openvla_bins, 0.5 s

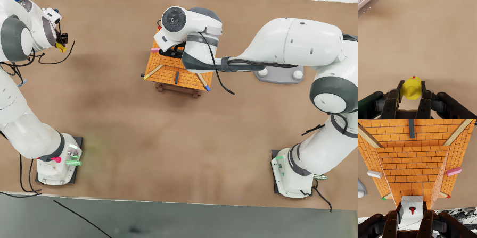R 18 -335 1080, 9 -15 98, -98 -19 6, 38. L -590 -369 1307, -6 11 99, 99 -14 7, 34. Camera 1205, 2 -35 -94

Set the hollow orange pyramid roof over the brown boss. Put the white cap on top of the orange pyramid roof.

128 130 134 128 128 128 1 128 128 128 128 128 128 0
